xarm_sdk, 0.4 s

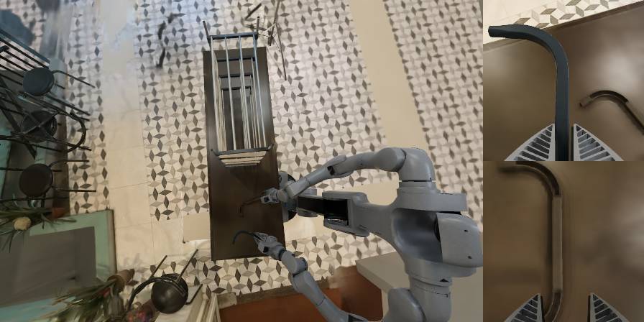R 396 -43 92, 28 11 -95, 33 -94 -1, 41. L 465 191 252, 49 -14 -86, -26 -97 1, 13. Camera 567 -132 1399, 0 -13 -99, -100 -2 0
right.set_servo_cartesian([396.3, -42.6, 92.0, -179.6, -17.6, 19.4])
right.set_gripper_position(289)
left.set_servo_cartesian([464.7, 191.3, 252.0, 179.5, -30.4, -14.9])
left.set_gripper_position(91)

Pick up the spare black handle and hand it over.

right.set_servo_cartesian([403.2, -36.1, 87.9, -179.7, -17.9, 19.3])
right.set_gripper_position(298)
left.set_servo_cartesian([462.4, 191.2, 249.7, 179.7, -30.3, -15.0])
left.set_gripper_position(0)
